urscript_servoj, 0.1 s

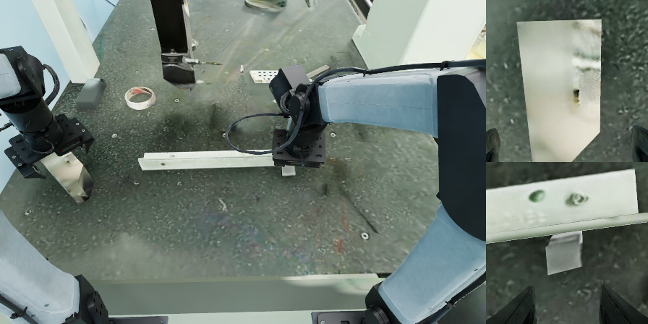R joints 22 96 61 -39 8 26, 333 -123 68, 31 -2 -95, -10 -100 -1, 44. L joints 20 96 69 -50 -6 -24, 322 367 97, 17 17 -97, 71 -70 0, 88. Camera -81 4 569, 64 -2 -77, -3 -100 1
servoj([0.3783, 1.6753, 1.0621, -0.6762, 0.1382, 0.4555]) # right
rq_move(141) # right
servoj([0.3517, 1.6823, 1.2111, -0.8721, -0.1011, -0.4261]) # left
rq_move(26) # left

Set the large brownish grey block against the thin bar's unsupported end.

rq_move(139) # right
servoj([0.3561, 1.6851, 1.2185, -0.8630, -0.1067, -0.4302]) # left
